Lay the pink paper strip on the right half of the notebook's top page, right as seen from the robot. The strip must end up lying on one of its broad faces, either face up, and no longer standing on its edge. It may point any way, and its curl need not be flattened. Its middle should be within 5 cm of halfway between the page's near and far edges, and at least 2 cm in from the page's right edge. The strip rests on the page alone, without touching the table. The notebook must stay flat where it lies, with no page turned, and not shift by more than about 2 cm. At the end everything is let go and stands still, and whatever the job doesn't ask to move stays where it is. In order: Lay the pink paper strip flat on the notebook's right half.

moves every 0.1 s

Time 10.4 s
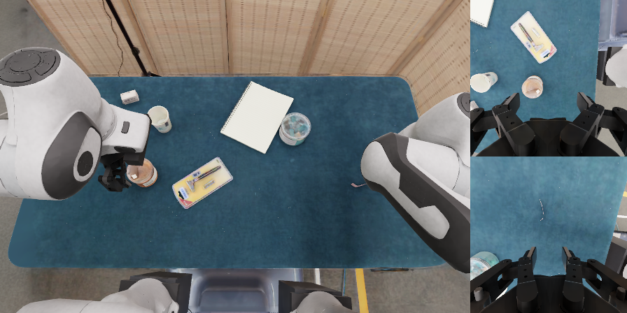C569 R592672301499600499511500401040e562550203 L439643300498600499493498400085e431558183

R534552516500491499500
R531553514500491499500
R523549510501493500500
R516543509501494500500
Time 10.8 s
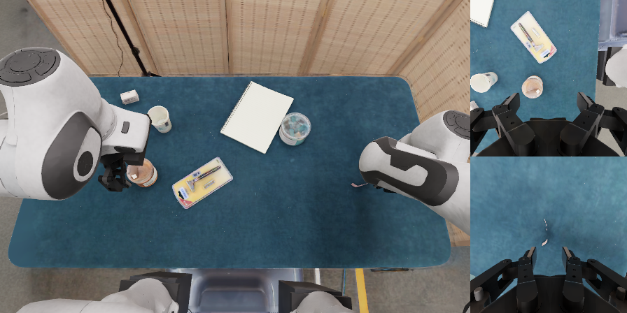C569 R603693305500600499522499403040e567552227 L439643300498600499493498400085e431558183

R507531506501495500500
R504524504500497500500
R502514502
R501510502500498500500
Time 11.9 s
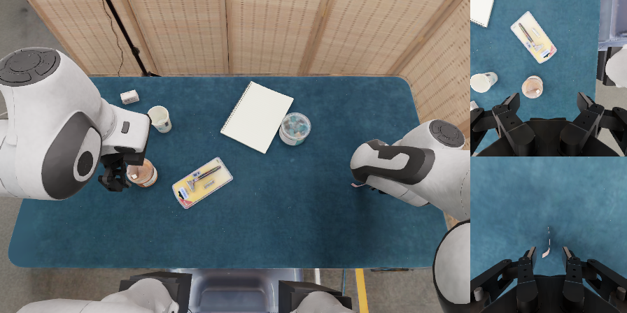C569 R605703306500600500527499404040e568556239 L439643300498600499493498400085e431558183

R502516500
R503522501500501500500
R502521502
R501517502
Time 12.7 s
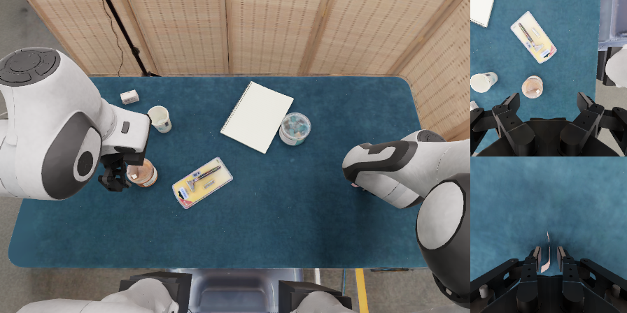C569 R606714306500600500526500404021e571561249 L439643300498600499493498400085e431558183

R500499500500500500474
R500499500500500500484
R500499500500500500494
hold
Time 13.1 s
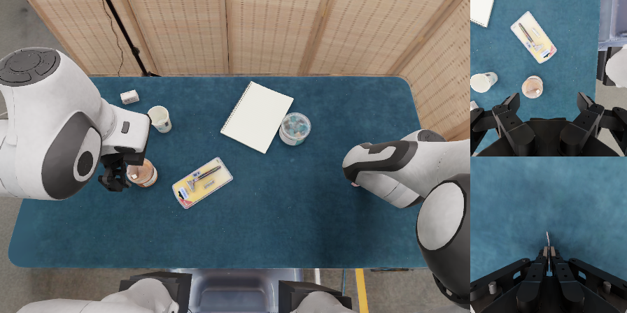C569 R606714306500600500526500404003e570560248 L439643300498600499493498400085e431558183

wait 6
R500490500
R500480500
R497468501
R495465502
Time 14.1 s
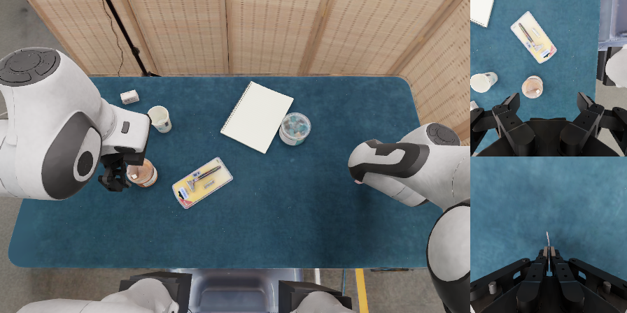C569 R605705307500600500526500404003e569557241 L439643300498600499493498400085e431558183

R496480502
R499495500
R501506499
R501503501
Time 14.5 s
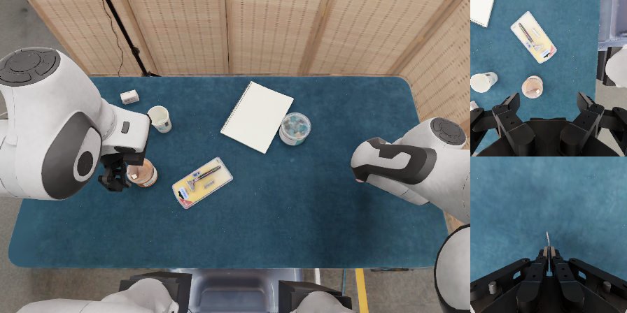C569 R604701307500600500526500404003e568555237 L439643300498600499493498400085e431558183

R500500502
hold
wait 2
R488496504502501500497
R475491507505502500497
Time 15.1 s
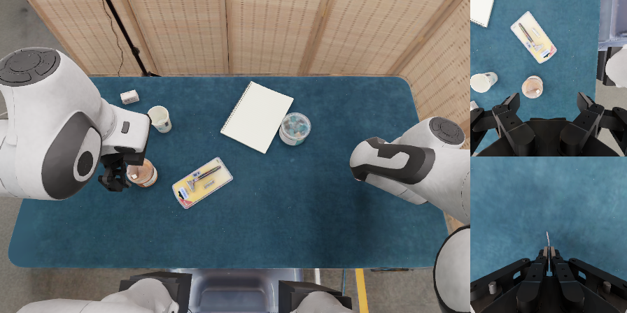C569 R602700309500600502526502403003e567554236 L439643300498600499493498400085e431558183

R455485512508503501497
R446483513510505502497
R443485516511505502497
R444488516511505501497
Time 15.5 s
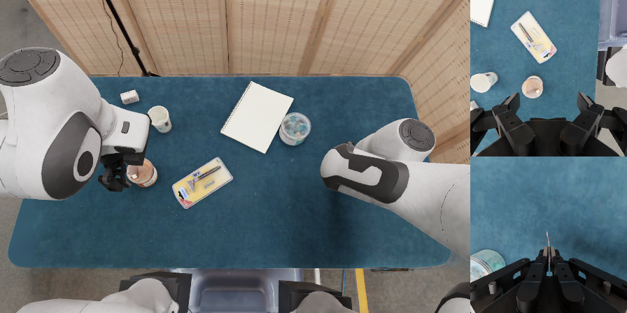C569 R580694315499599516519516403003e562552228 L439643300498600499493498400085e431558183

R446491518510505502497
R446491520510504502497
R446493523510504503497
R446496524511505502497
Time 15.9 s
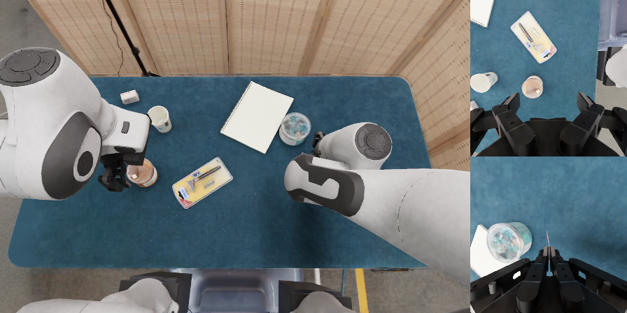C569 R557690324497595531513531406003e557552229 L439643300498600499493498400085e431558183

R454501523509504502497
R462502522508503502497
R468502524507504502497
R465503527508504501497
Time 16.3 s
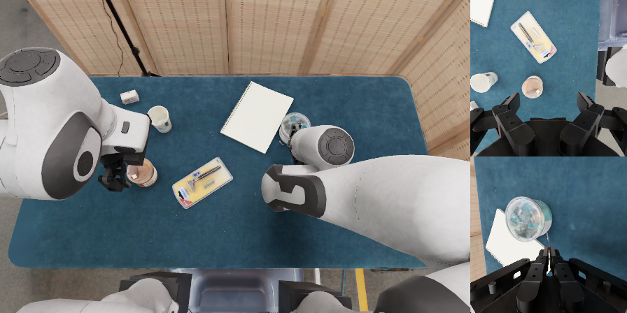C569 R540690334496590542507543410003e551555237 L439643300498600499493498400085e431558183

R459509534509504501497
R458514541510504501497
R471523547509505500497
R478526549510506500497
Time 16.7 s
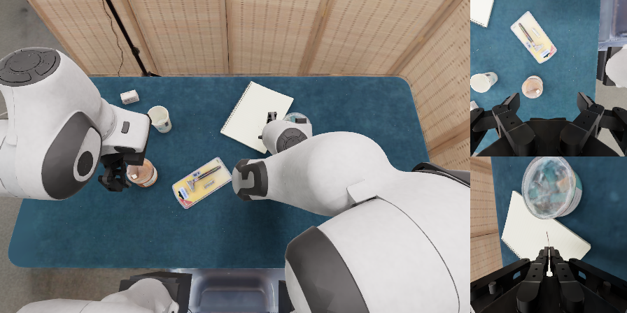C569 R525696351498584555501555416003e536565251 L439643300498600499493498400085e431558183

R489529543509506500497
R498530535508505499497
R505523523505504499497
R504516516504503499497
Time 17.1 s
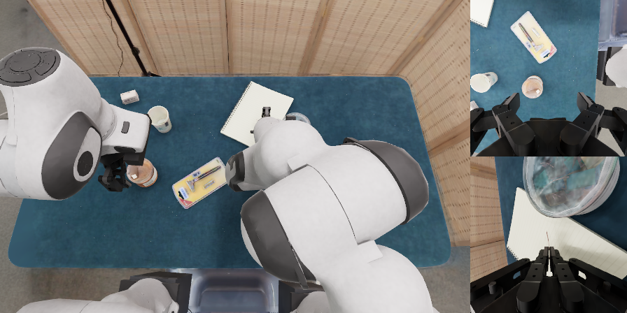C569 R525708363503578562496563422003e527580264 L439643300498600499493498400085e431558183

R504510508
R504506505502501500497
R502503503
Re496502500
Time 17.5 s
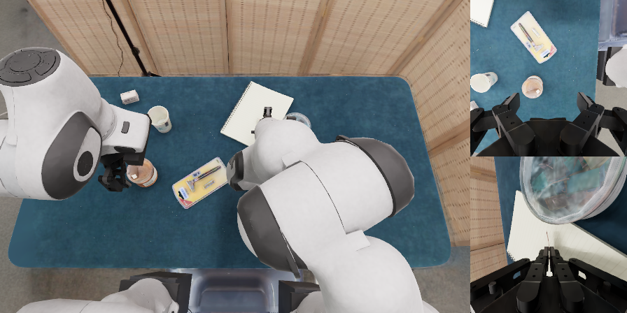C569 R526710365504577564496564423003e526583266 L439643300498600499493498400085e431558183

R498501500e496501498
hold
hold
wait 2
R500503500
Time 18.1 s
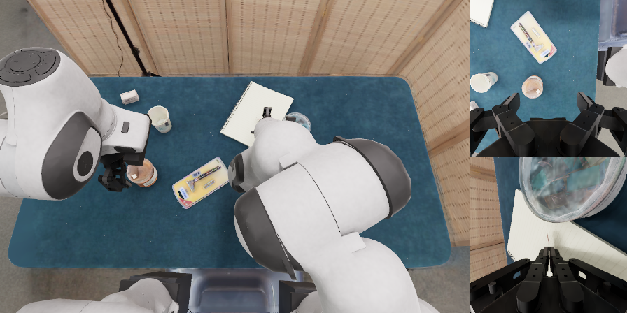C569 R526710365504577564496564423003e525583266 L439643300498600499493498400085e431558183

R500506500
R500505501
R499505501
R499505501
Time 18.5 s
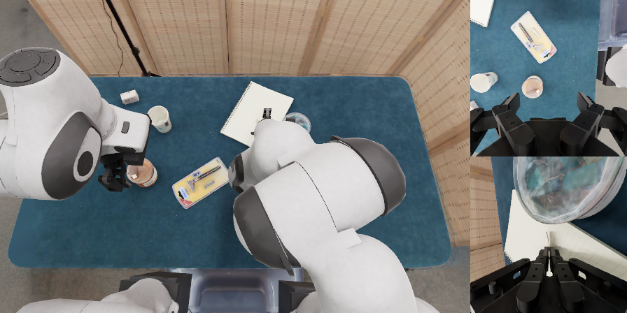C569 R526712365504577564495564423003e525585267 L439643300498600499493498400085e431558183

R499508500
R500500500
R500500500
hold
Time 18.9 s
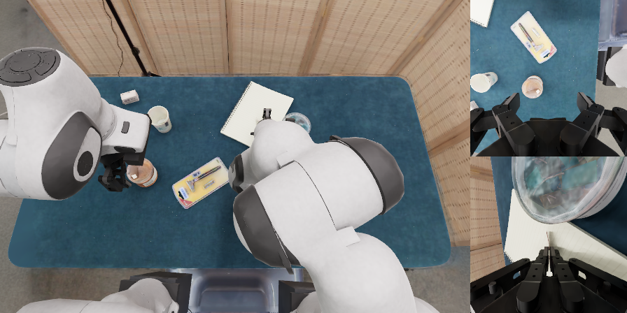C569 R526712365504576564495565424003e525585267 L439643300498600499493498400085e431558183

hold
R500499500500500500514
R500498500500500500506
R500498493
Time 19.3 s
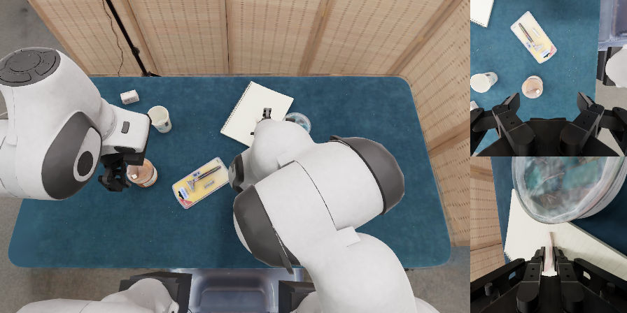C569 R526712365504576564495564424011e525585267 L439643300498600499493498400085e431558183

R499498486500500500495
R499494481
R498490481
R499476484496500500513
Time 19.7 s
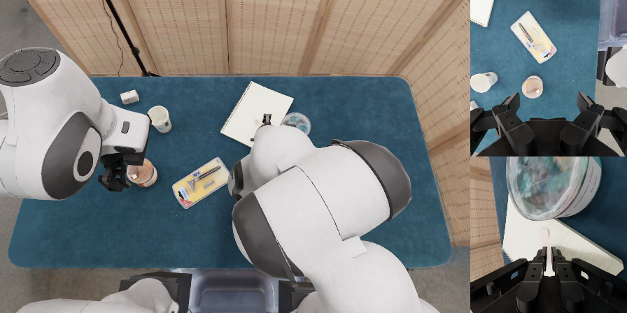C569 R525710358504577564495564423010e525580263 L439643300498600499493498400085e431558183

R500465485491500500513
R500452490485500501540
R500448494483500501540
R500470497490501500540
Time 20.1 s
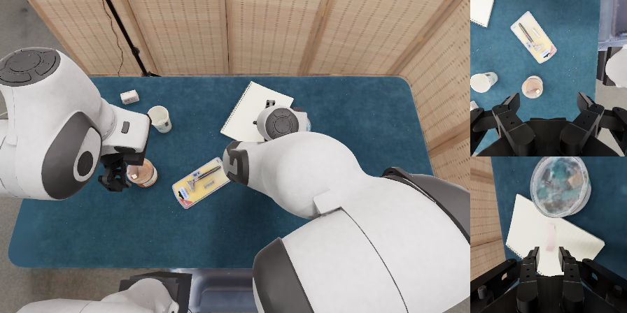C569 R525691355502588548495548412035e529565248 L439643300498600499493498400085e431558183

R499492499497501499540
R502509498501500498540
R501504500501500500536
R498496502501500501526
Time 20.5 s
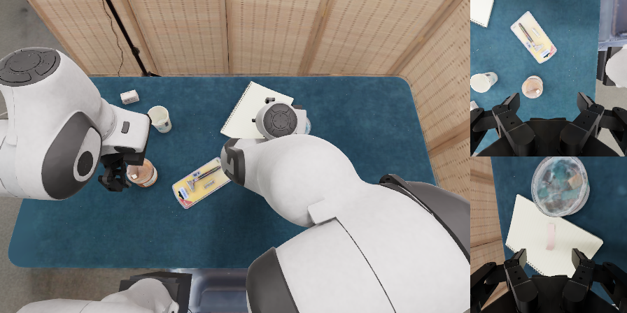C569 R525691355503588548495548412073e528565246 L439643300498600499493498400085e431558183

R500498500500500500517
R500501499500500500507
hold
hold
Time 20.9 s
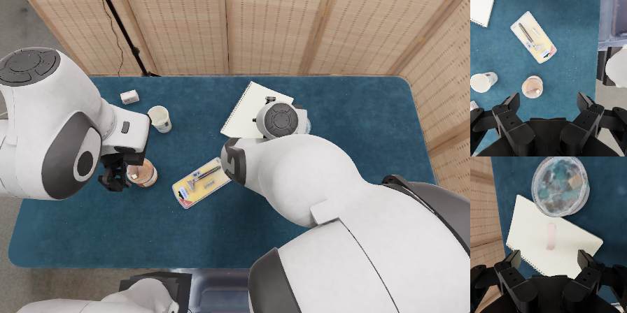C569 R525691355503588548495548412085e528564246 L439643300498600499493498400085e431558183

hold
hold
hold
hold
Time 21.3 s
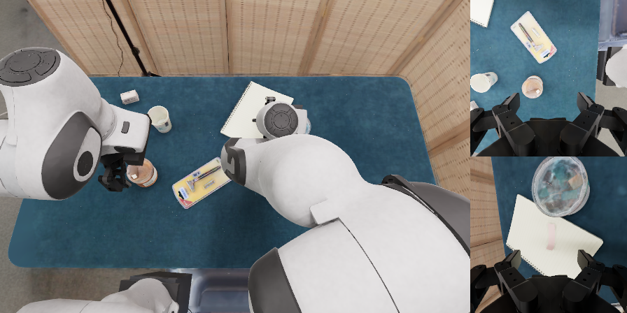C569 R525691355503588548495548412085e528564246 L439643300498600499493498400085e431558183

hold
hold
hold
hold
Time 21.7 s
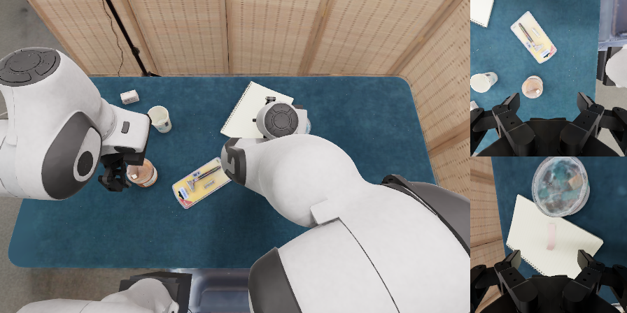C569 R525691355503588548495548412085e528564246 L439643300498600499493498400085e431558183

hold
hold
hold
hold
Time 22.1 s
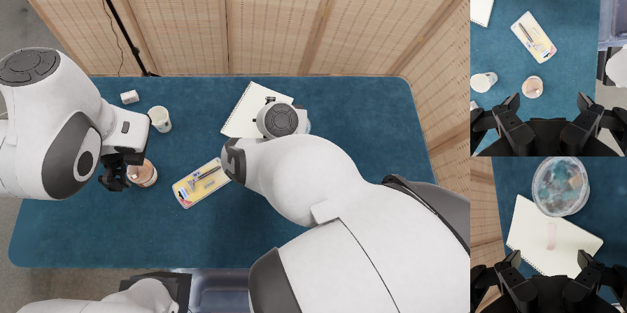C569 R525691355503588548495548412085e528564246 L439643300498600499493498400085e431558183

hold
hold
hold
hold
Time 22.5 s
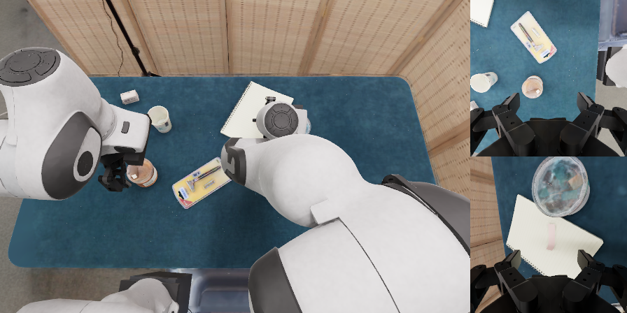C569 R525691355503588548495548412085e528564246 L439643300498600499493498400085e431558183

done
